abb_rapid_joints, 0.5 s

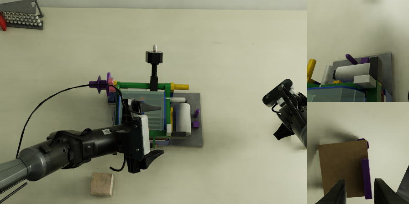R joints 1 89 -45 -51 43 3, 305 -418 116, 29 -53 -79, 43 -67 61, 28. L joints -44 91 -38 56 -27 -7, 246 -29 156, 36 -80 -49, -87 -10 -48, 99. Camera 3 2 849, 42 -3 -91, 0 -100 4
T_ROB_R: MoveAbsJ [1.4,88.8,-44.6,-50.5,43.0,3.0], vmax, fine, tool0;
T_ROB_R: g_MoveTo 28.0;
T_ROB_L: MoveAbsJ [-44.0,91.2,-38.5,55.7,-27.3,-7.2], vmax, fine, tool0;
T_ROB_L: g_MoveTo 98.6;

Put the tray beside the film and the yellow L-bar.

T_ROB_R: MoveAbsJ [-0.3,87.7,-42.4,-55.3,43.0,-0.7], vmax, fine, tool0;
T_ROB_R: g_MoveTo 29.0;
T_ROB_L: g_MoveTo 99.8;
